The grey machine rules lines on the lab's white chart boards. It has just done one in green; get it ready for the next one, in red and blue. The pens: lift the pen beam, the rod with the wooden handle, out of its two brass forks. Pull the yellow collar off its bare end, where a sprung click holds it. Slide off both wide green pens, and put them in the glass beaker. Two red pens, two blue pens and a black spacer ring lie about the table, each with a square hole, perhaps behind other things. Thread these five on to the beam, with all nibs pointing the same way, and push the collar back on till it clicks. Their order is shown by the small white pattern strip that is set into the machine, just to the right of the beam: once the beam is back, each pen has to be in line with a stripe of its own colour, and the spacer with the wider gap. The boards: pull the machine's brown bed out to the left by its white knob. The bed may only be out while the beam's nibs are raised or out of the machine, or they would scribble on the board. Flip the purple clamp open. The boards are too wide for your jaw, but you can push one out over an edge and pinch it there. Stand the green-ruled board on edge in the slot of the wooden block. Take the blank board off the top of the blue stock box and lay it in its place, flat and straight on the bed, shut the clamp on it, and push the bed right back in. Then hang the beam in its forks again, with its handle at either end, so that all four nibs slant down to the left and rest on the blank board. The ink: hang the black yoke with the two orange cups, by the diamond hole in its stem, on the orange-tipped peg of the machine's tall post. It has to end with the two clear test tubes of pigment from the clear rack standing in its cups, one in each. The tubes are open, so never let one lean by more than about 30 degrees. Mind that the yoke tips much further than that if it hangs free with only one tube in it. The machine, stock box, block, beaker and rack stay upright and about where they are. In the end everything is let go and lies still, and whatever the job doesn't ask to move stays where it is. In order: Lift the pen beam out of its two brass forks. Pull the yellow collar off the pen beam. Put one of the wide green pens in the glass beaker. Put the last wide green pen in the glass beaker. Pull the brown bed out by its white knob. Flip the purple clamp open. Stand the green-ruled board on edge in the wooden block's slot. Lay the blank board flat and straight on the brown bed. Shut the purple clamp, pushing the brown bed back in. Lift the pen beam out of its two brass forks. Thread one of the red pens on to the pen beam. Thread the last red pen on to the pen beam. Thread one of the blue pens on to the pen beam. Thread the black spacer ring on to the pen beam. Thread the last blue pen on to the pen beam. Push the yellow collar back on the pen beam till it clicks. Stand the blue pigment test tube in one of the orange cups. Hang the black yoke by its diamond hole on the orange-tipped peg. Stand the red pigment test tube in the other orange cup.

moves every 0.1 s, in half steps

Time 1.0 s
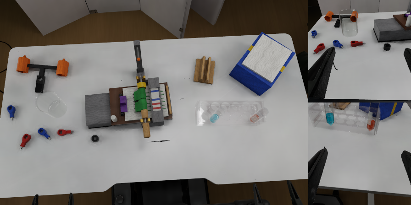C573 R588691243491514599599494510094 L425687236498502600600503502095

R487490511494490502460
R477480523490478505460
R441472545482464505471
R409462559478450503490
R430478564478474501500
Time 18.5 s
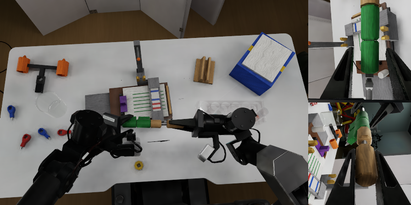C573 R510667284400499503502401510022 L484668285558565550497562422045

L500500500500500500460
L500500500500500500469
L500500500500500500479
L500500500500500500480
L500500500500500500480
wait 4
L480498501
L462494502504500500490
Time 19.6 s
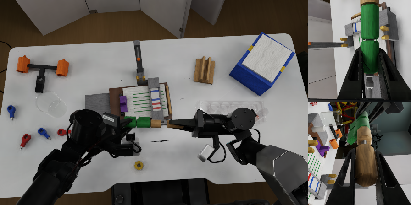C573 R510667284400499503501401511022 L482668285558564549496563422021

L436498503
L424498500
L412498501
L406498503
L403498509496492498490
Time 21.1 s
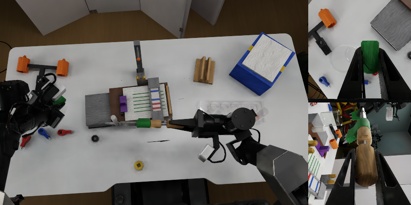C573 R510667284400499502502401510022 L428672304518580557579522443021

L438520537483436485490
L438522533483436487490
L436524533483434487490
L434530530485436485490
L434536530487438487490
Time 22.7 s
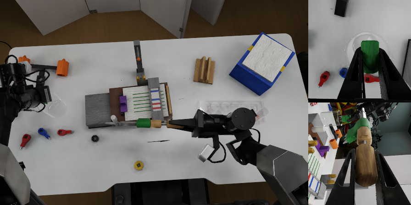C573 R510667284400499502502401510022 L406689315492589544598500518021

L504566492
L502562494
L502548496
L502538498
L502520498
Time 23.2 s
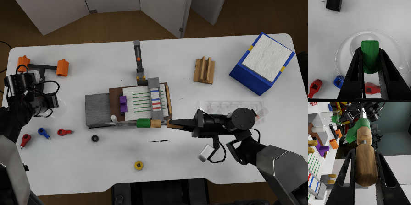C573 R510667284400499502502401510022 L406702314492589544598500518021

L502506498
hold
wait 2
R500500500488500499490 L500500500500500502514
R500500500478500501490 L500500500500500500510
R500498500478500501490 L502500500500502500506
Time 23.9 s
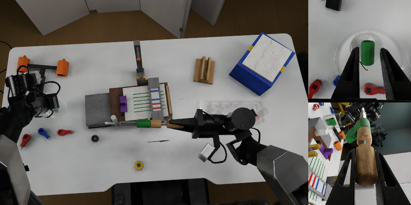C573 R510667284400499502502402521022 L406703314491589544598501518030

R500500500478500501490
R500500500488500499490 L500474500
L500448500
L506430500502504502500
L514424497502510504500
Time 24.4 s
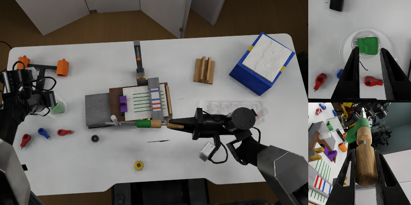C573 R510666284400499502502404528022 L407695313492590543599502516030

L541424486503526510500
L561426479503538516500
L586418463505552520500
L596410457509562523500
L603406450515564521500
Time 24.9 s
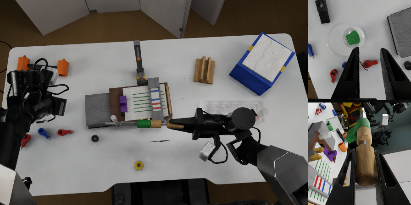C573 R510666284400499502502404528022 L425676306497587549595518474030

L601408449517566517500
L601414447517566515500
L601416447519566515500
L607426442517566515500
L612434438513566513500
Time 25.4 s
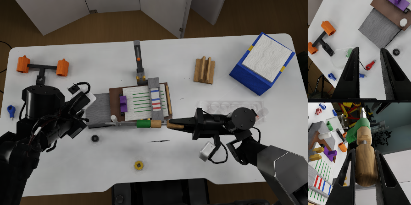C573 R510666284400499502502404528022 L450657293515581557561538430030

L620456438509568513500
L623474443507568514500
L623496449507566512500
L621506454507564510500
L596524465504550508500
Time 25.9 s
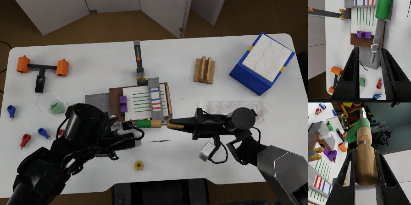C573 R510666284400499502502404528022 L479653280537579548510548413030

L577530476502536506500
L550536495500520504500
L536540510500510504500
L516530509
L506514502
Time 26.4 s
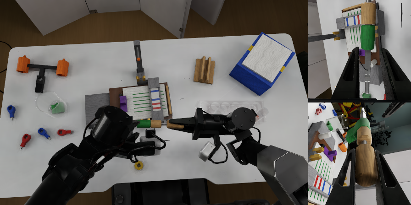C573 R510666284400499502502404528022 L489660280541580544497549413030

hold
hold
hold
L504510508490498499516
L509522517480496499516
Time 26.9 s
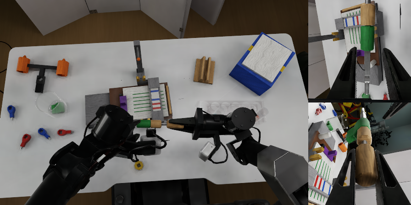C573 R510666284400499502502404528022 L489660280541581541497546411040

L515538525478496499509
L517544527480496501500
L517538519488498501500
L519532513
L512518505
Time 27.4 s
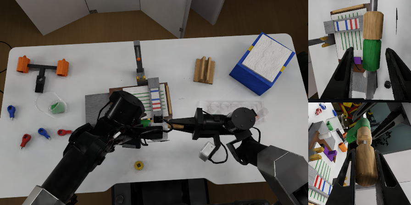C573 R510666284400499502502404528022 L493668285540585533499536407045

L504508500
hold
hold
L500502500498500500460
L500502500498500500460
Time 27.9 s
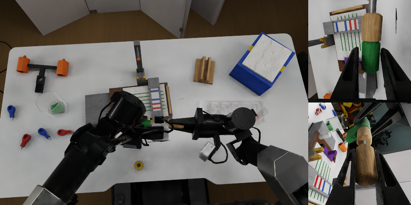C573 R510666284400499503502404528022 L493669285540585533499536407026

L500502500498500500469
L500502500500500500479
L500502500500500500480
L500500500500500500480
hold
